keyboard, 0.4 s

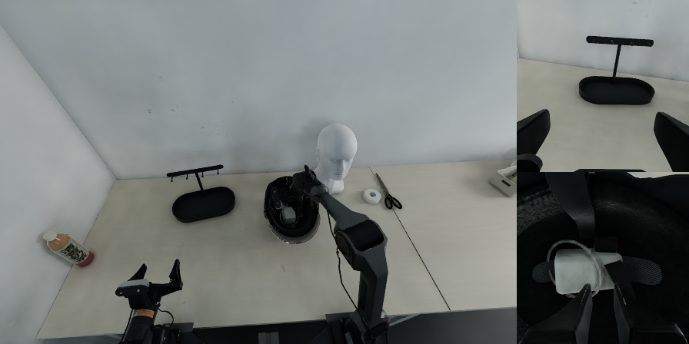R 115 754 529, -11 96 27, -16 -28 95, 21. L -318 694 250, -8 22 97, 99 -9 10, 98. Camera 885, -1 73 68, 100 2 0

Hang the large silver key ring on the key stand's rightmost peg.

R> a1 f22 w11 k3 l3 x1
